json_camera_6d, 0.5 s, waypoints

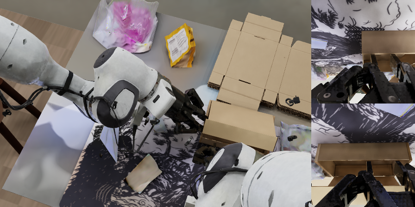R 173 121 929, 20 -29 94, -96 -25 13, 40. L 135 58 976, 74 47 49, 28 -86 42, 28. Camera 960, 0 -44 -90
{"right": {"position": [0.173, 0.121, 0.929], "rotation": [-0.196, 0.926, 0.324, -0.960, -0.249, 0.129], "gripper": 0.040}, "left": {"position": [0.135, 0.058, 0.976], "rotation": [-0.619, 0.178, 0.765, 0.275, -0.863, 0.424], "gripper": 0.028}}

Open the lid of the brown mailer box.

{"right": {"position": [0.183, 0.075, 0.926], "rotation": [-0.199, 0.928, 0.316, -0.949, -0.263, 0.175], "gripper": 0.040}, "left": {"position": [0.136, 0.060, 0.980], "rotation": [-0.618, 0.180, 0.765, 0.274, -0.863, 0.425], "gripper": 0.028}}
